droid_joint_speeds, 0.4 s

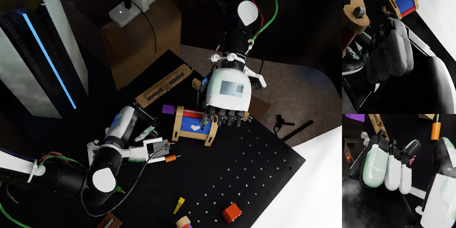R joints -27 -83 92 -106 78 -61, 407 -4 49, 23 27 -94, 75 -66 -1, 21, tips 38 95 69, 39 49 74, 23 74 4, 40 72 -8, 55 70 -19. L joints 23 -60 79 76 -33 -21, 462 108 124, -38 -49 -79, 67 -73 13, 16, tips 18 -92 79, 18 -48 81, 14 -73 18, 31 -73 7, 48 -74 -3. Camera 647 -201 913, -28 30 -91, 73 68 0

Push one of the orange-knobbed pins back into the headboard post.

[0.00, -0.11, 0.11, -0.06, 0.03, -0.02, 0.70, 0.000, 0.000, 0.000, 0.000, 0.000, 0.000, 0.000, 0.000, 0.000, 0.000, 0.000, 0.000, 0.000, 0.000, 0.000, 0.00, 0.00, 0.00, 0.00, 0.00, 0.00, 1.00, 0.000, 0.000, 0.000, 0.000, 0.000, 0.000, 0.000, 0.000, 0.000, 0.000, 0.000, 0.000, 0.000, 0.000, 0.000]
